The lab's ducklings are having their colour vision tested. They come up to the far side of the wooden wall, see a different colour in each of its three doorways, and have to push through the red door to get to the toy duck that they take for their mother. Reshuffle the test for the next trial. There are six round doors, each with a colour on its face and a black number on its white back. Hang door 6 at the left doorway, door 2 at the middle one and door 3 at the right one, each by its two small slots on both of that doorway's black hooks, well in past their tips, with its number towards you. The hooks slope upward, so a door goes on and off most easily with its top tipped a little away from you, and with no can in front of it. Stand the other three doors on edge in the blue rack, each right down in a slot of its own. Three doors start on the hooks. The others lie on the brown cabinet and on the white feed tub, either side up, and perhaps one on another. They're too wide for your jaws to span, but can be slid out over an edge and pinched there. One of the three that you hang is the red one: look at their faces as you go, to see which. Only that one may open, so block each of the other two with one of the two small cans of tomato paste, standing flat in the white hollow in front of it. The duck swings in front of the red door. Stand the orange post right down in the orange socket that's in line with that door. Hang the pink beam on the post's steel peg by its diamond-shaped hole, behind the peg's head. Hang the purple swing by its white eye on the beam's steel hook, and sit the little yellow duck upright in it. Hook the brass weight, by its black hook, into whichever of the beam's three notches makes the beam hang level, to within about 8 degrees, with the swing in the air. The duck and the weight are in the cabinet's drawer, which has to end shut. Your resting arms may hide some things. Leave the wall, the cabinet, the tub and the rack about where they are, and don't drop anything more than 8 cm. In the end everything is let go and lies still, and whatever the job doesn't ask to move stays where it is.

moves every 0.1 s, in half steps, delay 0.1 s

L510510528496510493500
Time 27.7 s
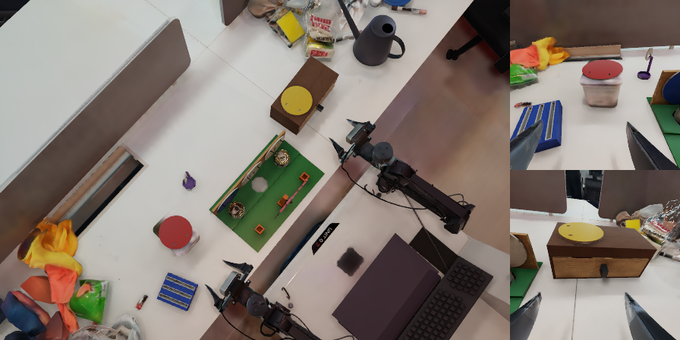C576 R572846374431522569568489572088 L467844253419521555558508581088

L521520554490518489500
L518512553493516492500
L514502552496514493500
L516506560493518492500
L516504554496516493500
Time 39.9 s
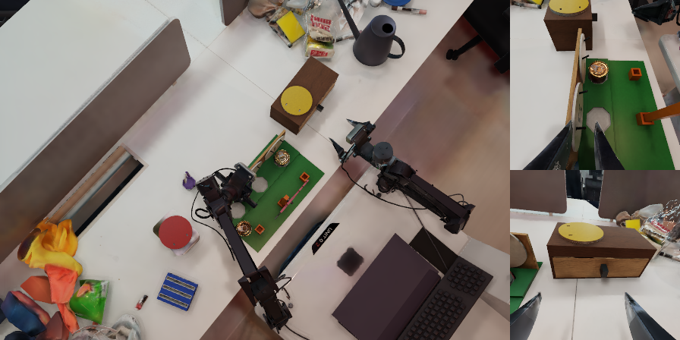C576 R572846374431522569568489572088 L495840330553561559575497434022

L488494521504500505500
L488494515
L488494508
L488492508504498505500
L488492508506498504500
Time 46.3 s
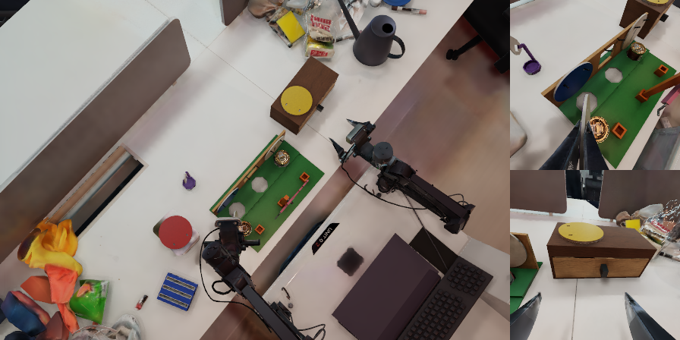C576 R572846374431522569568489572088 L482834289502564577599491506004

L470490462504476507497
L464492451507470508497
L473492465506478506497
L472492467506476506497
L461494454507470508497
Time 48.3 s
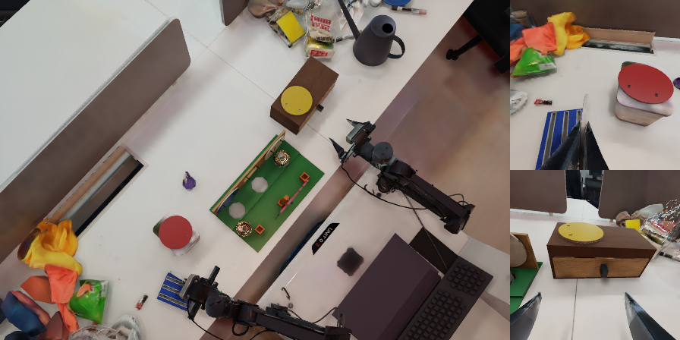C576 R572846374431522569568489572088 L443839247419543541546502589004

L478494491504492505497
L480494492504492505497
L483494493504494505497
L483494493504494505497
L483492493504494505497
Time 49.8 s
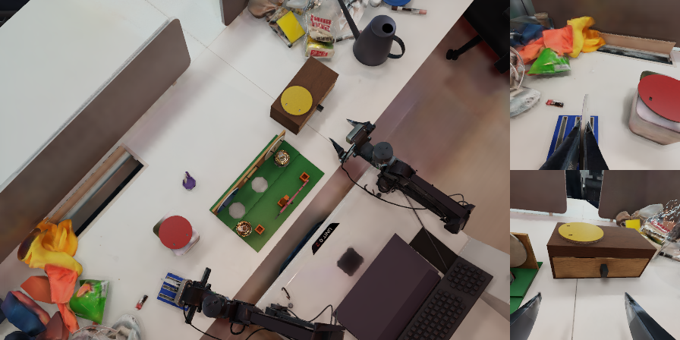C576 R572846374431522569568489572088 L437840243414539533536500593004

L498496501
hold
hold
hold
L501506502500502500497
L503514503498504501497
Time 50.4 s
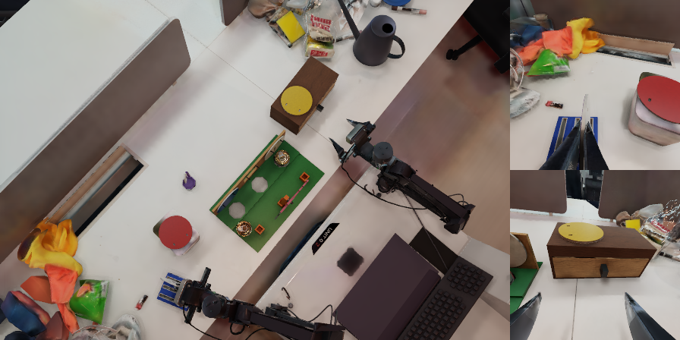C576 R572846374431522569568489572088 L437839243414538533536500593004

L503522503
L503530501
L503530501
L503524501
L502520499
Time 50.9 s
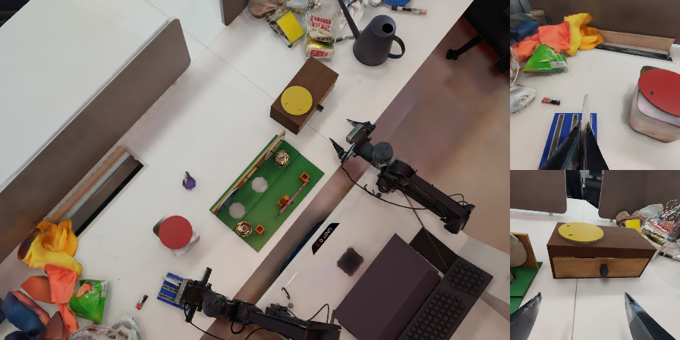C576 R572846374431522569568489572088 L437844244414539534537500593004

L500518500
L502516499
L503514503496500501497
L504516505492500503497
L504516505492500503497
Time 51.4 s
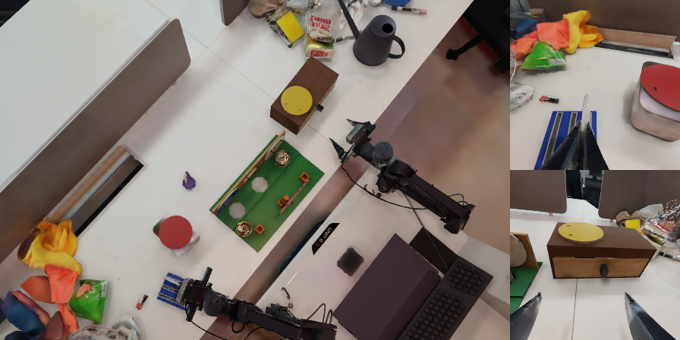C576 R572846374431522569568489572088 L437847244414538534537501593004

L504512501
L504506499
L502506499
L502506499
L502504499
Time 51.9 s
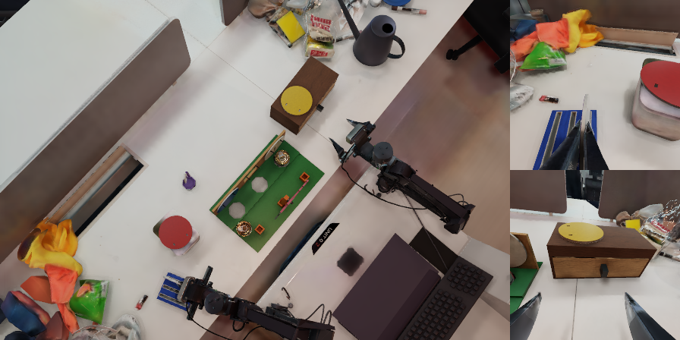C576 R572846374431522569568489572088 L437849245414538533537503593004

L502504499
L502504499
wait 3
L502500499499500498517
L502500499499500498517
L500502500499500498512
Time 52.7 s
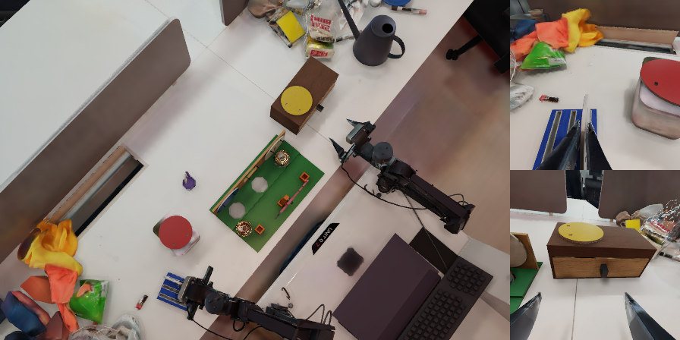C576 R572846374431522569568489572088 L438849245414538533537504593013

hold
hold
hold
hold
L526490489
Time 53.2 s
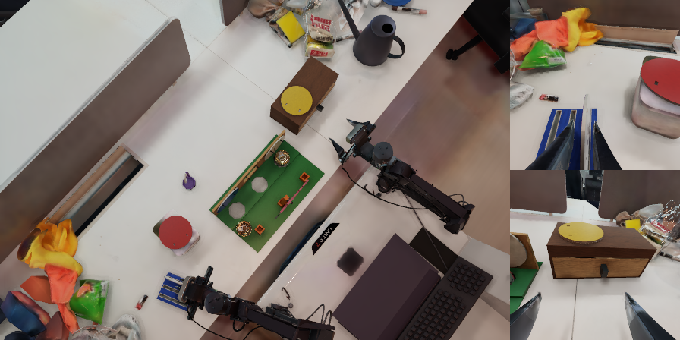C576 R572846374431522569568489572088 L438849245414539533537503593019

L552478480
L544490485
L536502507496518493500
L537494523494534494500
L536484538494546496500
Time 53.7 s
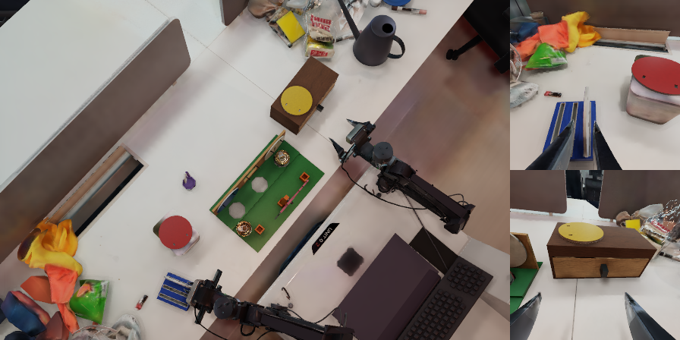C576 R572846374431522569568489572088 L445845243415538537542505591019

L534486543494548496500
L531490549494548496500
L533490552496548495500
L531492555496548495500
L532494557497548497500
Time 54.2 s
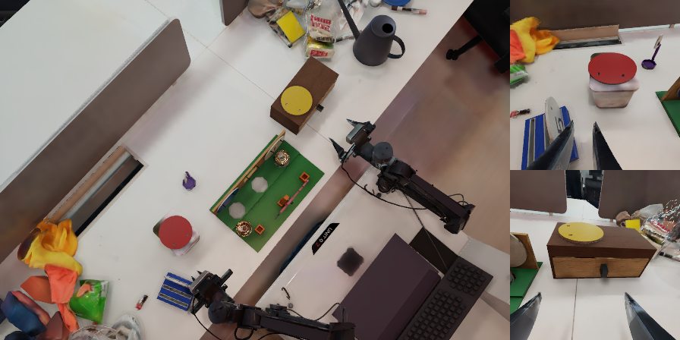C576 R572846374431522569568489572088 L453841254437543565573506568019

L531494559497550497500
L529494562497550497500
L529494562497548497500
L531496561499548496500
L529498562499548498500
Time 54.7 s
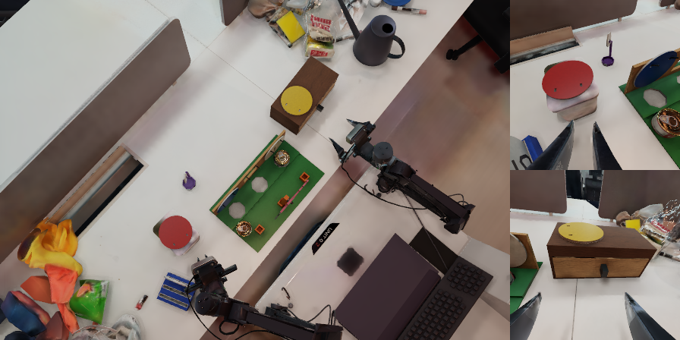C576 R572846374431522569568489572088 L457839266463547580592506540019

L529498562499548498500
L529498562499548496500
L529498562501548496500
L531500561501546496500
L531500561501546496500
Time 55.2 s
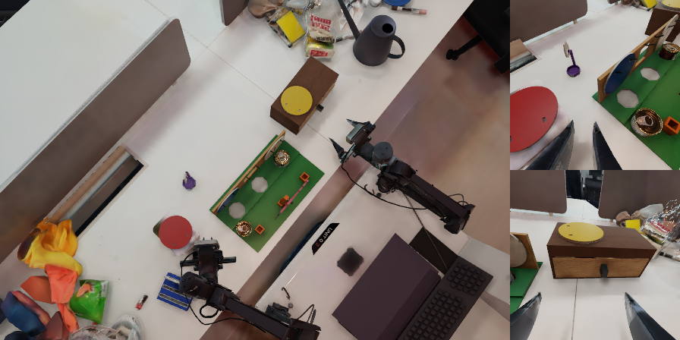C576 R572846374431522569568489572088 L462839281494549587600505504019

L531500561501548496500
L531502559502548495500
L534502556502548495500
L533500554502546495500
L525498531502530495500
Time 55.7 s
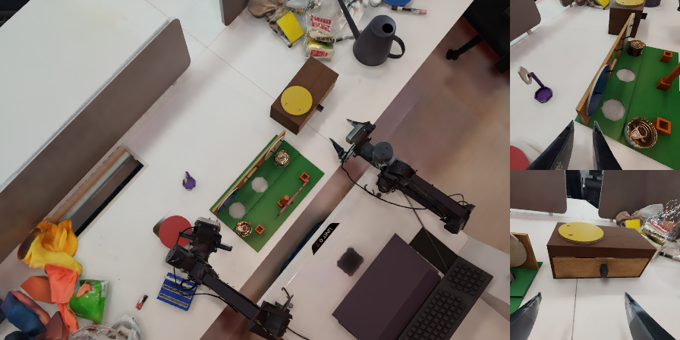C576 R572846374431522569568489572088 L466840296526551582595504468019

L524498526502526493500
L522496528502528493500
L525498531502530493500
L522498516502520493500
L519496513502516493500
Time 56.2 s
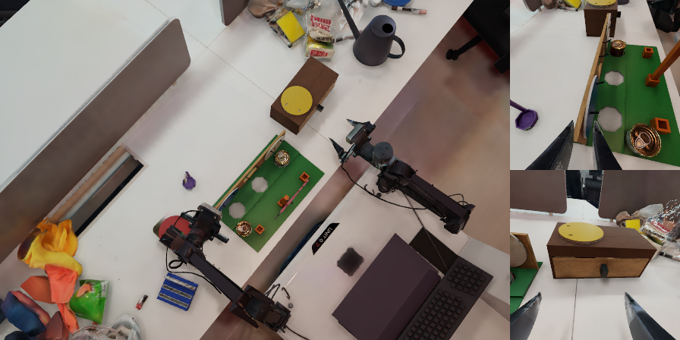C576 R572846374431522569568489572088 L469841303543551574586503448019

L516494516502514493500
L518494515502514493500
L517494513501514491500
L515494512503514490500
L517494511503512490500
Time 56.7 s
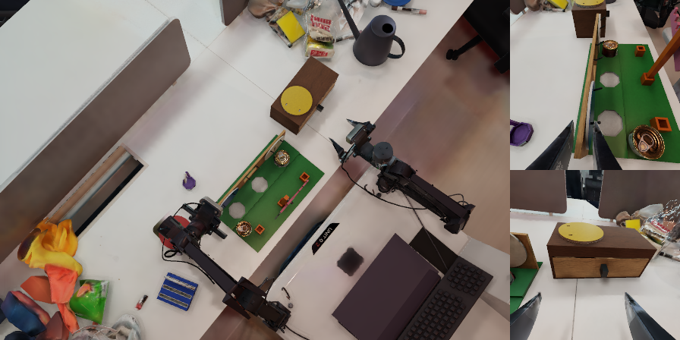C576 R572846374431522569568489572088 L470841307551552569579503439019

L517494511501512491500
L513492506502508493500
L513494500502502493500
L510492499502500493500
L508492499502500493500
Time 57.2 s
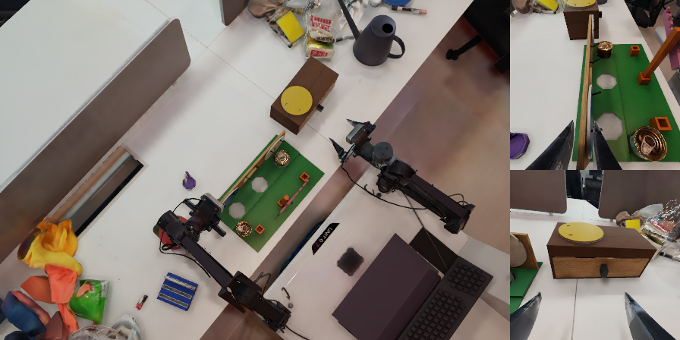C576 R572846374431522569568489572088 L471842309555552565576502434019

L508490499502500493500
L508490499502500493500
L506492500502500495500
L504494499
L502496499
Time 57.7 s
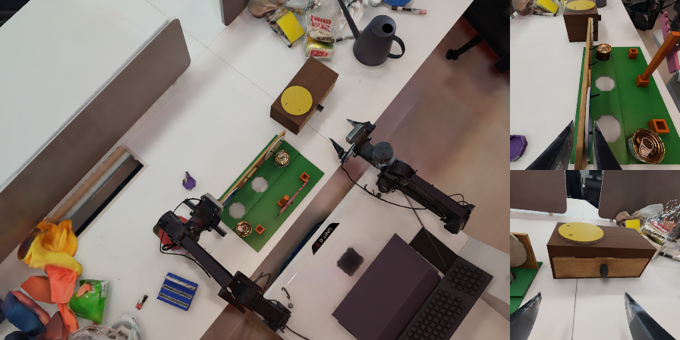C576 R572846374431522569568489572088 L472841309556550566576501434019

hold
hold
hold
L509506508
L516512516
L515514520
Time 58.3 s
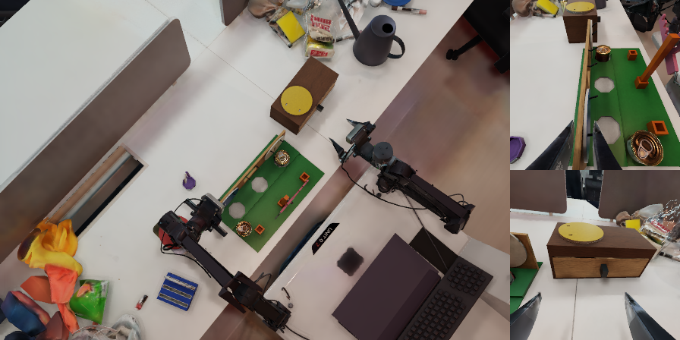C576 R572846374431522569568489572088 L474842310557549566575500434019

L510510518
L507508515
L506508513
L506510513
L503508509
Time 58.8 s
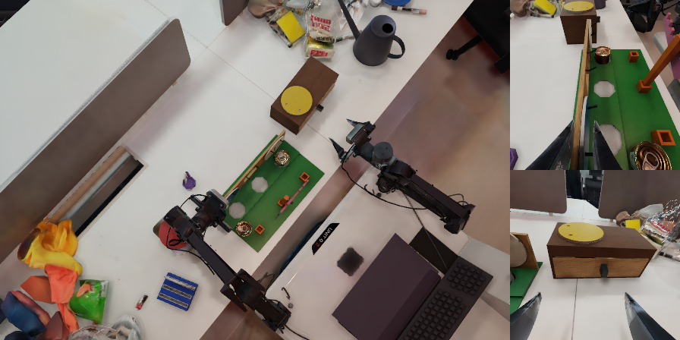C576 R572846374431522569568489572088 L476844313557549566575500434019

L503508508500498500500
L503508508
L503506508
L500502506
hold
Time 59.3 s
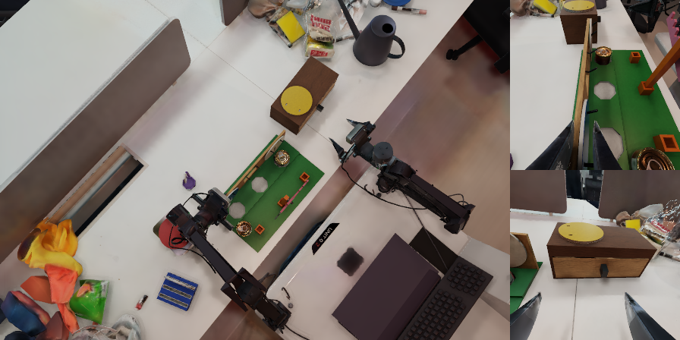C576 R572846374431522569568489572088 L477845314557549566576500435019

hold
L498502501499498503481
L498502501499498503481
L498502501499500503493
L498504501
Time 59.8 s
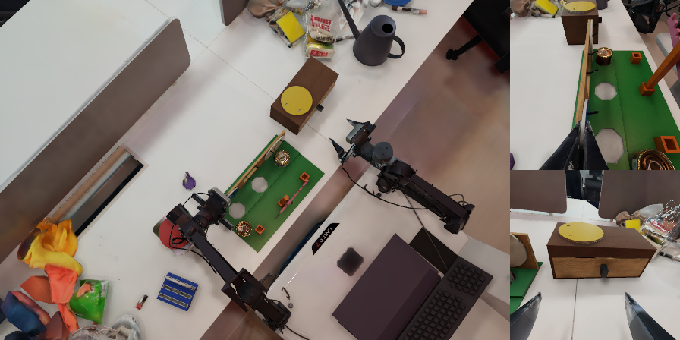C576 R572846374431522569568489572088 L477845314557549567576500435004

L498504501
L500504500
hold
hold
hold
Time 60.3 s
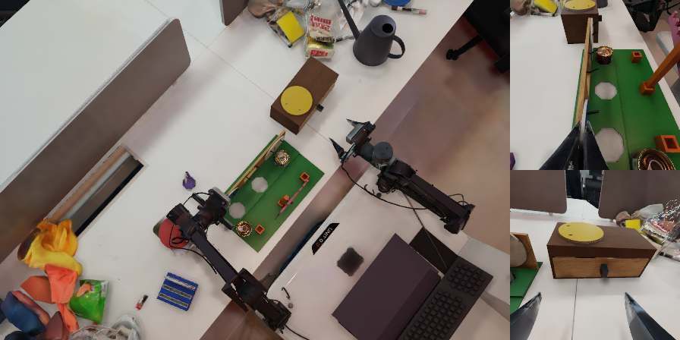C576 R572846374431522569568489572088 L477845314556550566576500435004

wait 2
R482484483498498501500 L500498500492500490497
R462468464495496504500 L500496500485500480497
R463456466496500508500 L501496497482500479497
R471458472496504508500 L506492492482500477497
R471464472496504506500 L511486488480500473497
R470466468496504506500 L514484487485500480497
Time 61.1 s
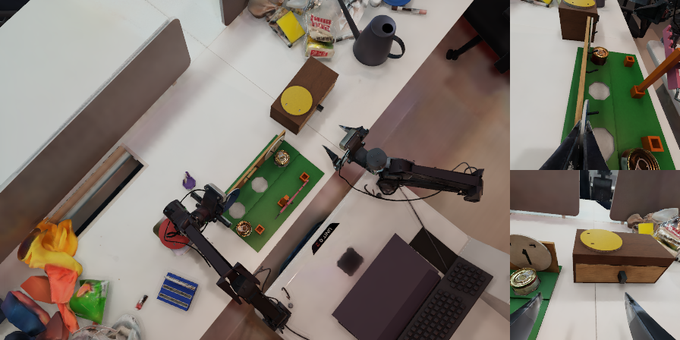C576 R564841365427525564564490576088 L477844314563550560575482436004

R470468468496504508500 L519482487493498485497
R468468469496504508490 L519480487497498492497
R468470467496502508490 L519480487
R467470465496502508488 L521476482
R468472462496502506493 L521474480
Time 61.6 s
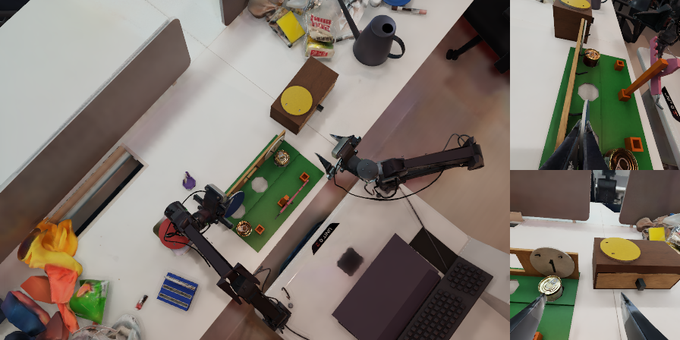C576 R555834356425525562562493578077 L480842312566549557573474437004

R468474462498502505500 L502462468493486498497
R468476462498504505500 L481454456485472499497
R468478462498504505494 L469452458481462500497
R468476462496502506494 L471458465478460499497
R468478462496502506490 L480466479478462499497
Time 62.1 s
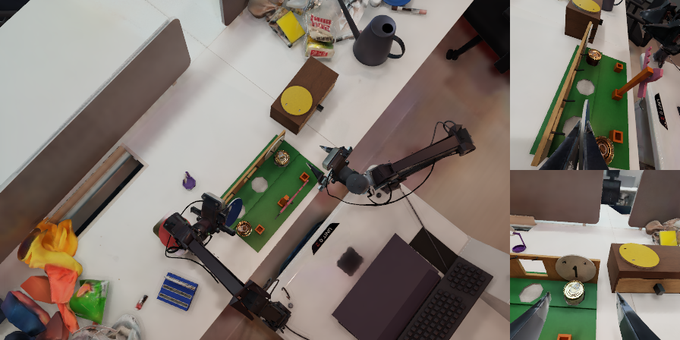C576 R547830345424525560561495579068 L479833304556554563583469453004

R468482462498502505493 L483470487478462499497
R468486462499502503490 L484474495479460501497
R468482460499502504494 L485478501478460503497
R468482460498502505491 L490478508479460505497
R468484460498502505493 L491482511480458505497
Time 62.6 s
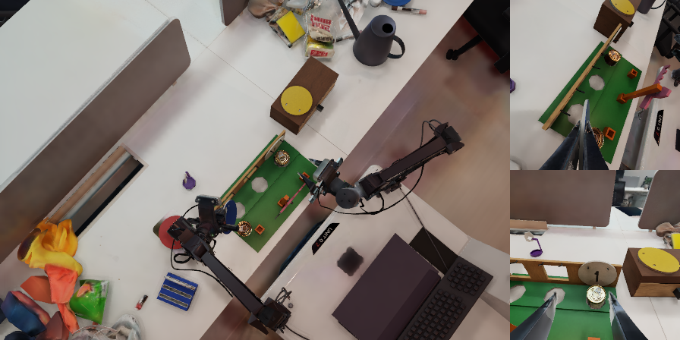C576 R538826335423525559560498580054 L476826302536566566593466484004

R468486460 L491482516483458506497
R468488460 L491484518483458506497
R466488463501504502494 L493484522482458508497
R468488462501502502494 L491482524484456510497
R468490462501502502490 L491484524484456510497
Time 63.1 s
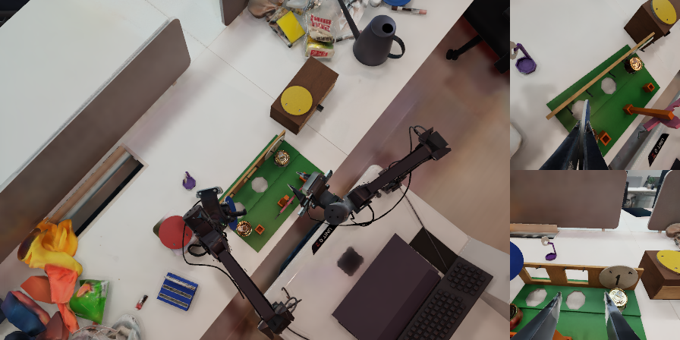C576 R527824323422524557559500581043 L476823306511579560594472520004

R466490463501502502493 L491484522484456510497
R466492463501504504491 L493486522485456511497
R466492463501504504494 L493492517484454510497
R464492462501502504491 L492492513487454511497
R464492464501502504494 L491490511487454511497
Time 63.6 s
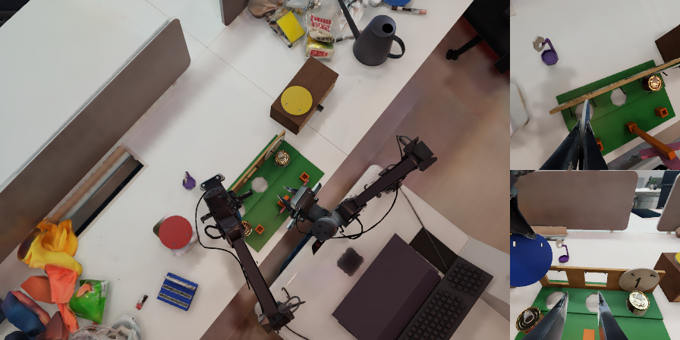C576 R519823313421523557559501581030 L477821311489586550586483548004

R464492464 L490488508487454513497
R462492464 L489486504487454513497
R463492466 L486486496487454513497
R462496469 L485486494488454515497
R479496482 L487490492493468511497
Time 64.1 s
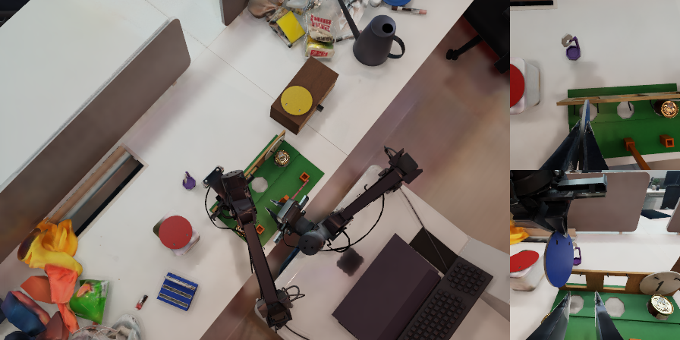C576 R508822303421522557559502581026 L476819314468589533568497573004

R482498485505504502500 L489494493498484507497
R478496484503504503500 L488494496499492504497
R475496483 L489494498501494504497
R487494492 L489494498501496504497
R490496495 L491496499
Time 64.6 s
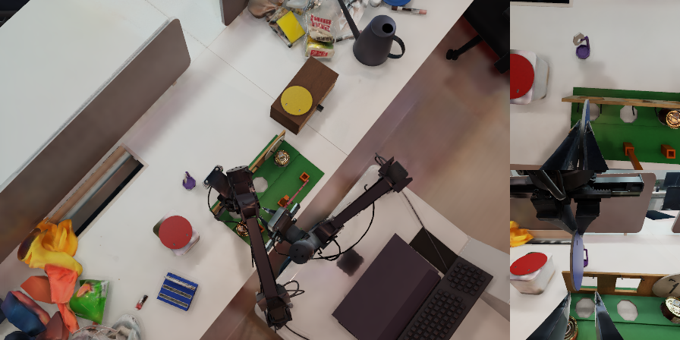C576 R502822298421521557559503581026 L476818313464589528561500579004

R488498496504504501500 L493496498
R488498496 L496496499
R489496499 L498496501
R489494499 L498496501
R489494499
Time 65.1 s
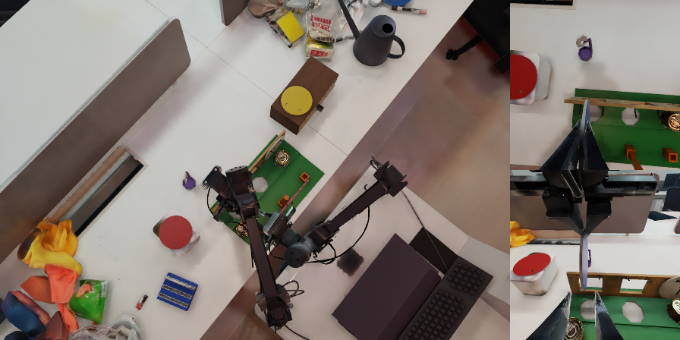C576 R499823296421520558559502580026 L475818313462589527560501580004

R489496499
R495494504
R500496506
R502494506
R502494506
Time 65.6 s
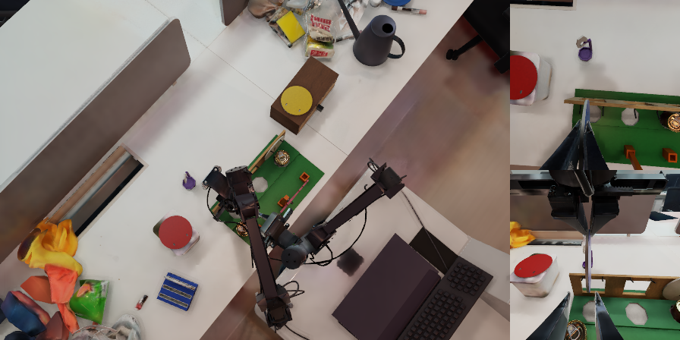C576 R497823295421520558560502580026 L475818313462588528560501580004

R502494506
R502494506
R502496506
R501498504
hold
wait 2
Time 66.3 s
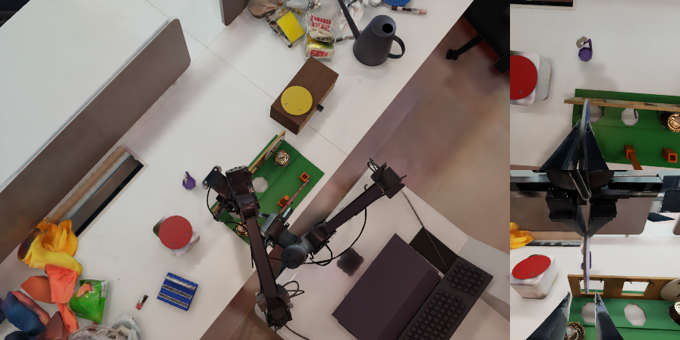C576 R497823296422520559560502580026 L475818313462588528560501580004

R487502511
R477506518
R470508519
R472512512
R484508501
R485506501
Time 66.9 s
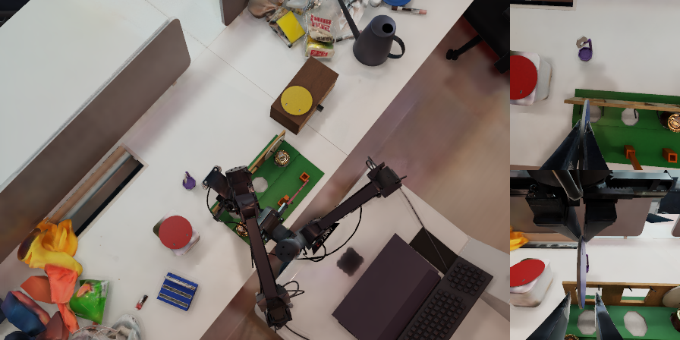C576 R493823300423519560562501579026 L475818313462588528560501580004

R485506501
R482506502
R482506504
R487504500
R489504498
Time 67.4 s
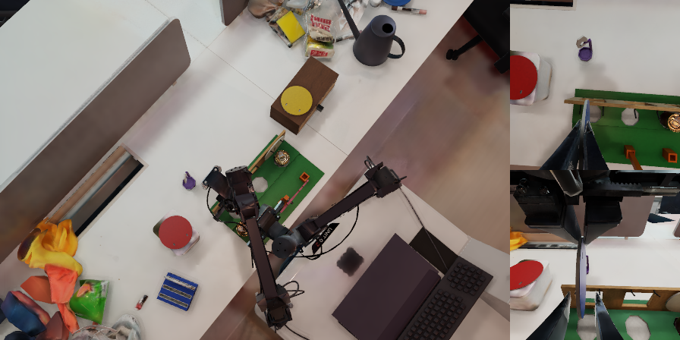C576 R490824302423519561562501579026 L475818313462588528560501580004

R487504498
R489504499
R492504496
R496504495
R496504493
